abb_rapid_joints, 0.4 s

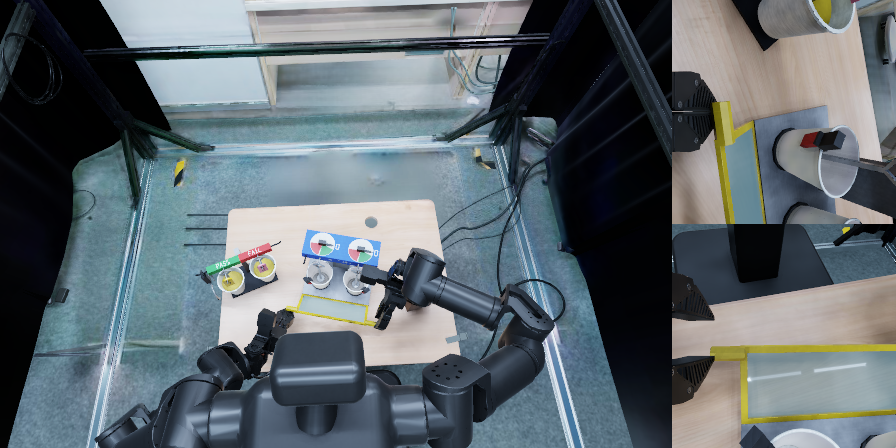R joints -40 -58 61 -124 -27 74 61, 255 -177 115, -38 29 -88, 87 -21 -44, 35. L joints 20 49 -33 -126 42 26 30, 313 117 48, 65 -27 -71, -37 -93 1, 0. Camera 9 -38 1379, 42 -1 -91, -5 -100 -1
T_ROB_R: MoveAbsJ [-40.0,-57.8,61.4,-123.9,-27.0,73.9,60.9], vmax, fine, tool0;
T_ROB_R: g_MoveTo 34.8;
T_ROB_L: MoveAbsJ [19.6,48.6,-33.4,-126.0,41.7,25.6,30.0], vmax, fine, tool0;
T_ROB_L: g_MoveTo 0.0;

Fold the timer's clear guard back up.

T_ROB_R: MoveAbsJ [-44.5,-68.7,58.0,-130.4,-29.7,72.6,68.0], vmax, fine, tool0;
T_ROB_R: g_MoveTo 36.1;
T_ROB_L: MoveAbsJ [1.8,39.2,-24.4,-128.6,70.2,62.2,45.4], vmax, fine, tool0;
T_ROB_L: g_MoveTo 0.6;
